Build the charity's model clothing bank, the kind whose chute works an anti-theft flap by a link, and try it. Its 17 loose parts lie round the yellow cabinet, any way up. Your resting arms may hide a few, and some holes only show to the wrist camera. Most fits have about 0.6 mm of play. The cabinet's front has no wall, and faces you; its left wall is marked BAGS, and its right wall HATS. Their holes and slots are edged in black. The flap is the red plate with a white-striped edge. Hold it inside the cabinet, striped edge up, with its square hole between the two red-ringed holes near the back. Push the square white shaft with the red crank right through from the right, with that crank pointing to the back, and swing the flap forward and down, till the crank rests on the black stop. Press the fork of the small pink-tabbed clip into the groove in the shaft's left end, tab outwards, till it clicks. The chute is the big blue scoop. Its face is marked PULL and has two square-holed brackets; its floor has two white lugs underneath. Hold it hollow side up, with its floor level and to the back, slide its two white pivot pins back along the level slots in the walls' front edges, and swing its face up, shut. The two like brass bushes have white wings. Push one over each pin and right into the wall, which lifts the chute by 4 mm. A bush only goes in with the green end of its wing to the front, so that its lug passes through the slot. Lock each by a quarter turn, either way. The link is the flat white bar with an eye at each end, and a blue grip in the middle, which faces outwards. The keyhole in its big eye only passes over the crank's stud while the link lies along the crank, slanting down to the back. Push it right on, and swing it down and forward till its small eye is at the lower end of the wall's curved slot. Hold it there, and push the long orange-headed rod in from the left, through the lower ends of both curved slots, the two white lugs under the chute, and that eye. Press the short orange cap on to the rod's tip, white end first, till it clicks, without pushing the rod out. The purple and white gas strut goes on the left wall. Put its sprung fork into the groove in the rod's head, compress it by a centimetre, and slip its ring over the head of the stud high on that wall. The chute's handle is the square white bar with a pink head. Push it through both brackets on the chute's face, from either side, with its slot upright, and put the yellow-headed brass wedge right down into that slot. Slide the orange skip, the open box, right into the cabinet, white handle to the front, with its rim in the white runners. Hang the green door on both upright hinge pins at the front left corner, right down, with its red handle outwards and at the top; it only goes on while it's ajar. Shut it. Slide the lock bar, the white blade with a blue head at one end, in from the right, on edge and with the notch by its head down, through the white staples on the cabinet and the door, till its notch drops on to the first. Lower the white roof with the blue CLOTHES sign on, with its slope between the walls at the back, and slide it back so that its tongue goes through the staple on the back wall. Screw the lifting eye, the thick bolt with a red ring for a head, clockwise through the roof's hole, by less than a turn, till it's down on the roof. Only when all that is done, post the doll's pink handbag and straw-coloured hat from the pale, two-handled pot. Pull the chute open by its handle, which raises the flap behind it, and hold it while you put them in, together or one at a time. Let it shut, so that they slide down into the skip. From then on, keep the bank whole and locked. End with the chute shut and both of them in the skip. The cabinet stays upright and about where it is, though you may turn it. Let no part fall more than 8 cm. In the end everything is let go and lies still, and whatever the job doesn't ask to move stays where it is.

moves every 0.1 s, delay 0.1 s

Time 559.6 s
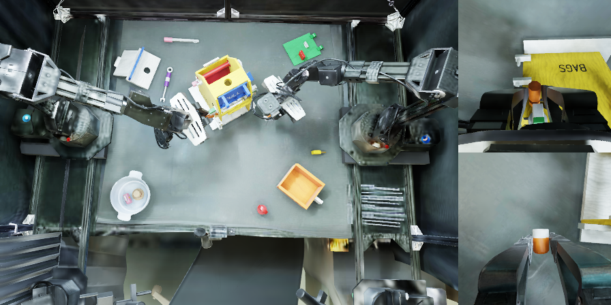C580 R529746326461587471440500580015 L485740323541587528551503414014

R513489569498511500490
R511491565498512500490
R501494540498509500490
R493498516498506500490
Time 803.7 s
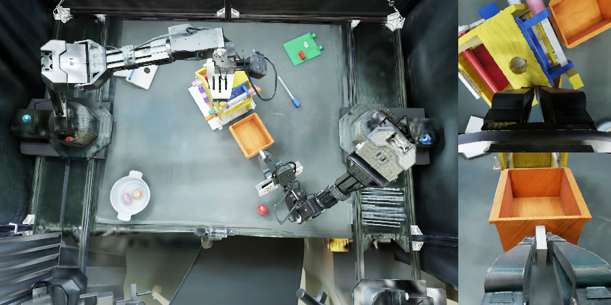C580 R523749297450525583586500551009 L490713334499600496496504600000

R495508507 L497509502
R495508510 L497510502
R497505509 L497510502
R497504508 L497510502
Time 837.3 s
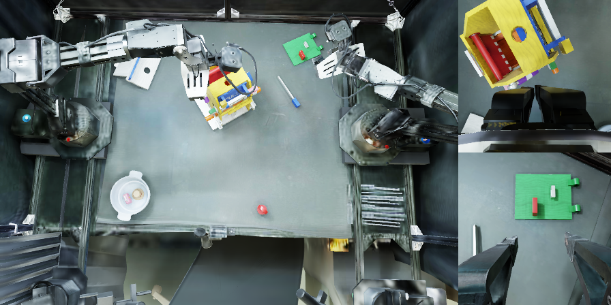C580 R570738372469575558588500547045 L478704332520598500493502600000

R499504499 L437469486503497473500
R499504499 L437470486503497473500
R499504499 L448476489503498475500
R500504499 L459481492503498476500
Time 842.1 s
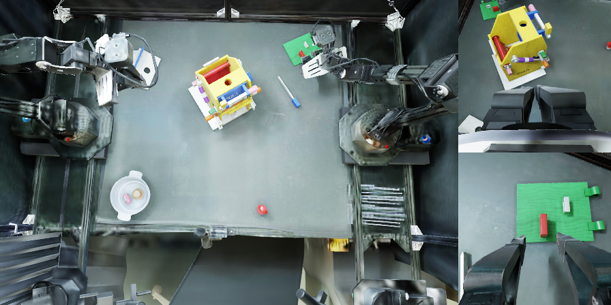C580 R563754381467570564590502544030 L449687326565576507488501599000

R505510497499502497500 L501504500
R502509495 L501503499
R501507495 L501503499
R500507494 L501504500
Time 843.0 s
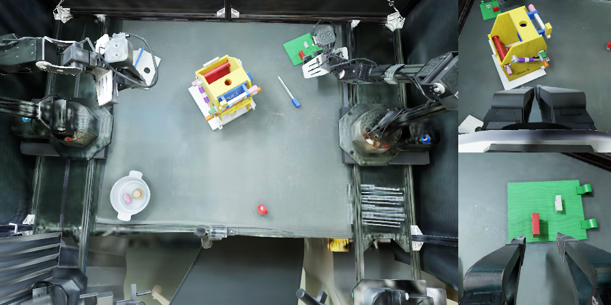C580 R565755382471570565591499541030 L449687326565576507488501599000

R500506495 L501503500
R500506495 L501503500
R500506495 L501503499
R500506495 L501503500
R501507494497499499500 L501503500
R500506495 L501503500
R500506495 L501503500
R501506496 L502503500
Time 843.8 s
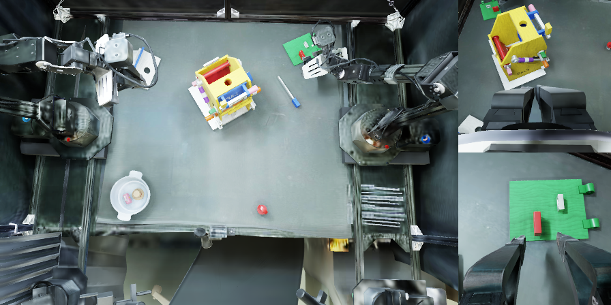C580 R565755381470570564590499543030 L449687326565576507488501599000

R500504497 L501503500
R501504497 L501503499
R501505497 L501503500
R501504497 L501504500
R501505497 L501503500
R501505497 L501504500
R501505496 L501503500
R501505497 L501503500
R499513501 L501503499
R497518505 L501503500
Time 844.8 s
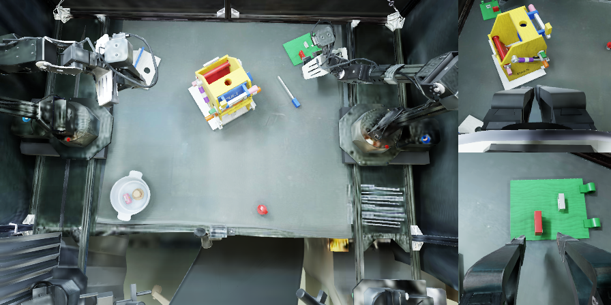C580 R564755381470571564590500543030 L449687326565576507488501599000

R497520507 L501503500
R496514507 L501503500
R495510507 L501503500
R496511505 L501503500
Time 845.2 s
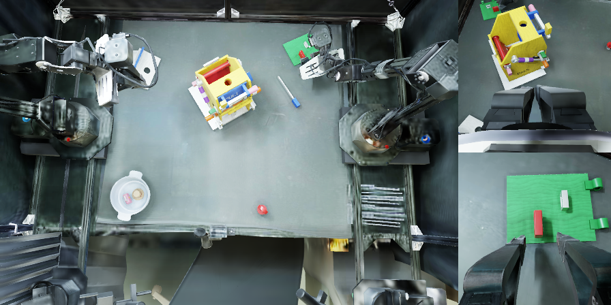C580 R564761383470571563590500543030 L449687326565576507488501599000

R496510505 L501504500
R497509505 L501504500
R497509506 L502503500
R497508506 L501503500
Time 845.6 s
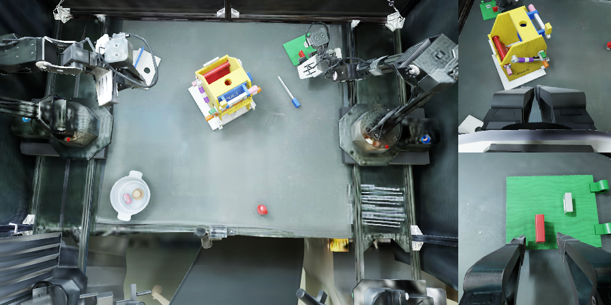C580 R563763384470571563590499543030 L449687326565576507488501599000

R497507506 L501503500
R498506503 L502503500
R498504501 L501504500
R499503501 L501504500
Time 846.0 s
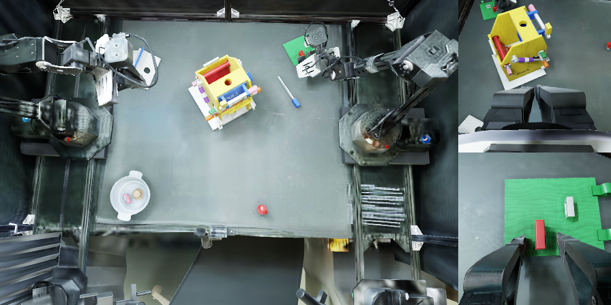C580 R562764386470571563590499543030 L449687326565576507488501599000

R499504500 L501503500
R499504500 L501503499
R500504500 L501503499
R500503500 L501503500
R499503499 L501503500
R499503500 L502503500
R500504500 L501503499
R499503499 L501503499
R499503499 L501503500
R499503499 L501503500
R500503500 L501503500
R500503500 L501504499
R499503500 L501504500
R499503499 L501503500
R499503500 L501503500
R499503499 L501503500
R499503499 L501503500
R499504499 L501503499
R499503499 L501504500
R499503499 L501503499
R499503500 L501503500
R499504499 L501503500
R500504498498501499471 L501504500
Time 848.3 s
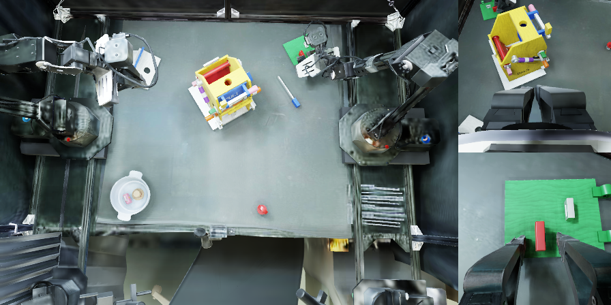C580 R562764386470571564590499543030 L449687326565576507488501599000

R501504497498501499471 L501503499
R501504497498501499485 L501503499
R501504498498501499492 L501503500
R501505497498501499493 L501503500
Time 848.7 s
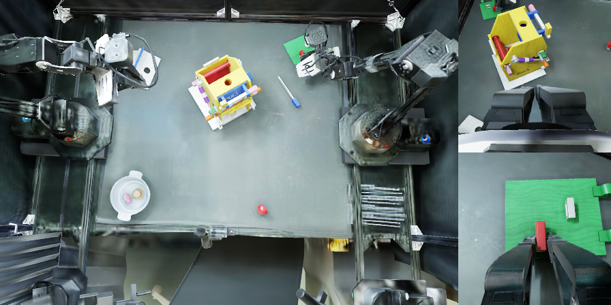C580 R562764386471571564590499543009 L449687326565576507488501599000

R500505497498501500493 L501503500
R501504498 L501503500
R501504498 L501504500
R501505497 L501503500
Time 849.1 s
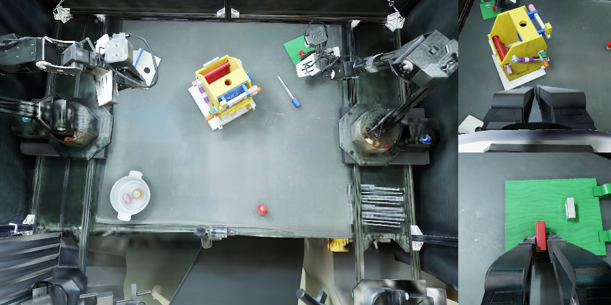C580 R562764386471571564591499542009 L449687326565576507488501599000

R501505497 L501503500
R501505497 L501502499
R501505496 L501501500
R501505497 L501502500
R500505497 L501502500
R501505497 L501502500
R501505496 L501502500
R501505497
R500505497
R500505497
R501505497
R501505497
R501505497
R500504497
R501505497
R501505497
R501505497
R501505496
R501505497
R501505497
R500498498
R499491499
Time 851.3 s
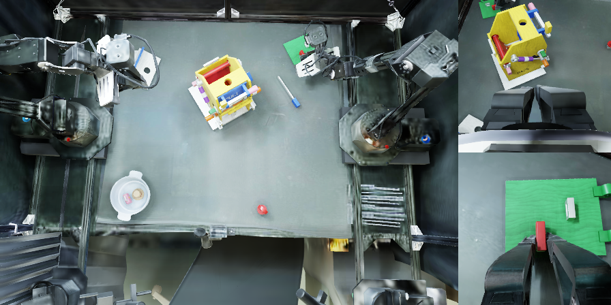C580 R562764386471572563590499543009 L449688326565576507488501599000

R499481499
R498473502
R488468505501499503493
R478465509503498506493
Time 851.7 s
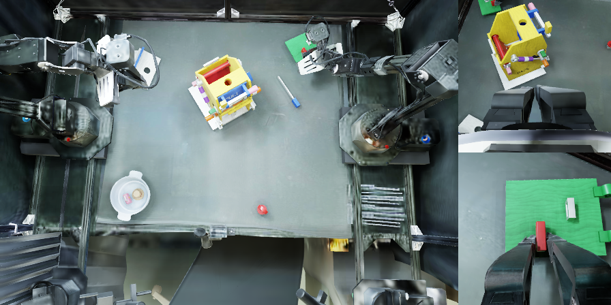C580 R563758386471572563590497544009 L449688326565576507488501599000

R462461511505494508493
R449456513506490510493
R440454509507486510493
R438452507507485509493
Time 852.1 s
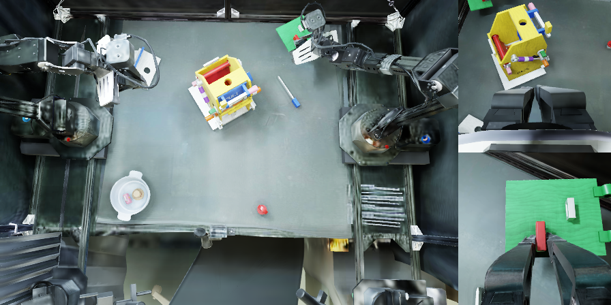C580 R551744391461565565586501551009 L449688326565576507488501599000

R439450501508483508493
R438448496508482508493
R439447490508481507493
R439446486508480507493
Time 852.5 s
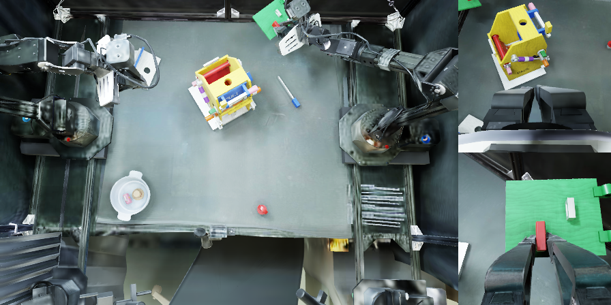C580 R532728392444555561575502566009 L449688326565576507488501599000

R440446479508479505493
R442446474509479505493
R445449467509478503493
R446448462509477502493
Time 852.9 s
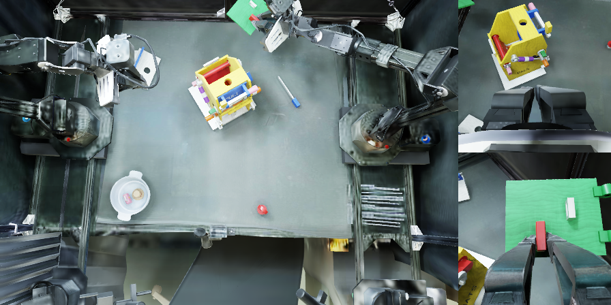C580 R513711386428546551557498582009 L449688326565576507488501599000

R449451455509476500493
R452455451510475498493
R456459445511474496493
R458464441511474495493
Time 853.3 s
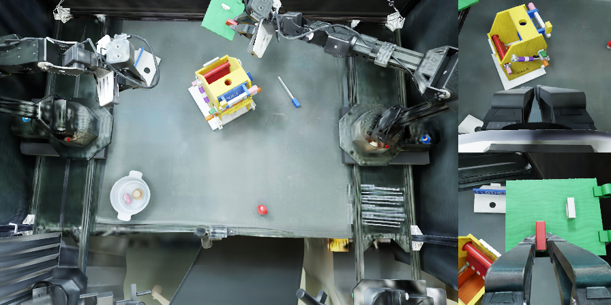C580 R497695371416543534531486594009 L449688326565576507488501599000

R464473434513473491493
R468478430514472489493
R475488427515471486493
R480495426516471483493
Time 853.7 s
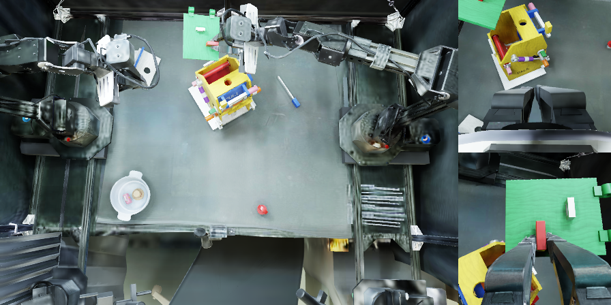C580 R486687350414550514497468595009 L449688326565576507488501599000

R489505429518473480493
R495512430519474478493
R503521438521477477493
R508527444522478476493
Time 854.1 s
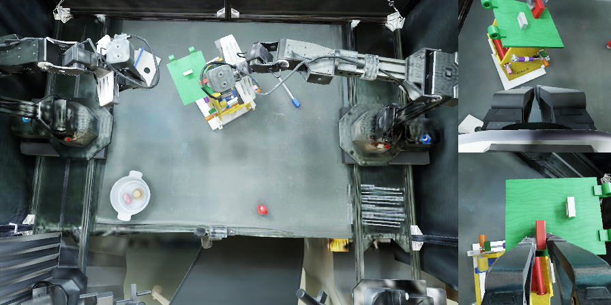C580 R483691327428569502458454578009 L449688326565576507488501599000

R514532452523481475493
R519535458524483473493
R523538465525485473493
R526539470526486473493
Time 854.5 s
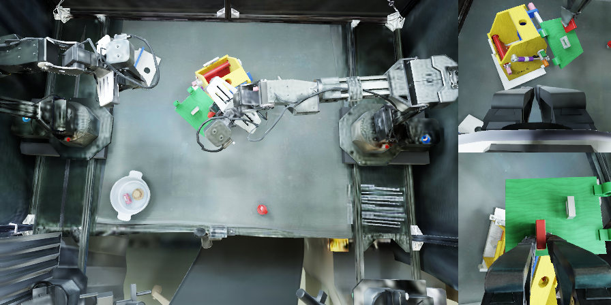C580 R489704312453587511428454552009 L449688326565576507488501599000

R530540477526487473493
R533539481527488473493
R537540487528489473493
R541542492528490473493
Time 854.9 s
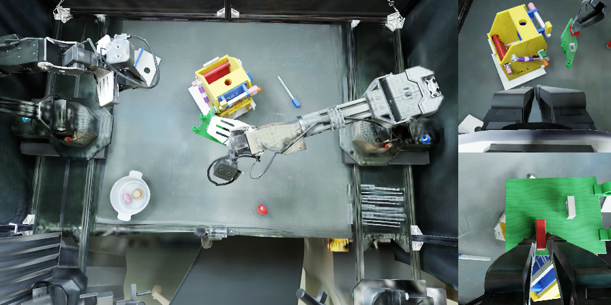C580 R499719306480591536409469527009 L449688326565576507488501599000

R545542497529491472493
R546541501529491472493
R532529505521493480493
R515519509513495487493
